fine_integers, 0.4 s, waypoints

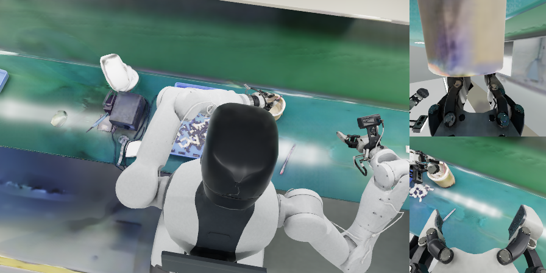R 355 -451 280, 76 30 -58, 36 -93 -1, 120. L 504 -177 111, 44 -75 -49, 87 50 0, 23. Camera -98 33 1428, 28 4 -96, 15 -99 0
35482,-45131,27968,-25998,-4812,-13351,12020,50384,-17704,11081,10729,18628,-6270,2250

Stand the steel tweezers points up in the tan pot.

35482,-45131,27968,-25998,-4812,-13351,12020,47684,-12106,16584,7034,21068,-3556,2556
